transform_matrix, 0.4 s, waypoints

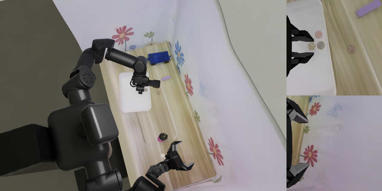R 419 -220 341, 93 16 -32, 15 -99 -3, 107. L 323 267 18, 0 -1 -100, -42 -91 1, 34. Camera 190 -172 1430, 9 27 -96, 95 -32 0
right matrix: 0.324 0.155 0.933 0.419 0.024 -0.988 0.155 -0.220 0.946 -0.028 -0.323 0.341; gripper: 0.107
left matrix: 0.909 -0.417 0.002 0.323 -0.417 -0.909 -0.008 0.267 0.005 0.006 -1.000 0.018; gripper: 0.034

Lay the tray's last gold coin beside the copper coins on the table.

right matrix: 0.327 0.153 0.933 0.419 0.022 -0.988 0.154 -0.220 0.945 -0.030 -0.326 0.341
left matrix: 0.905 -0.425 0.009 0.323 -0.425 -0.905 -0.012 0.269 0.013 0.007 -1.000 0.013; gripper: 0.029
